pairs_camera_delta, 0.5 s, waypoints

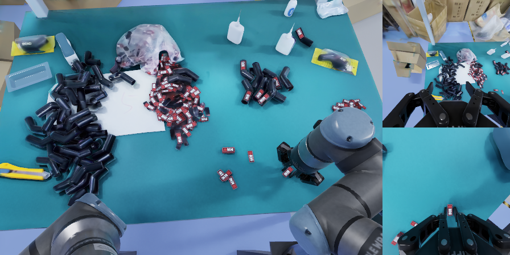R 275 122 755, -1 40 92, 66 69 -29, 23. L -375 -141 425, 1 -9 100, 100 -3 -1, 88. Camera 752, 1 -39 -92

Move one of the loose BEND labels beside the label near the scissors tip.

R: position x=-1 y=-5 z=-9 rotation rx=+0.1 ry=-0.4 rz=-0.9 grip=-10 | L: grip=+1
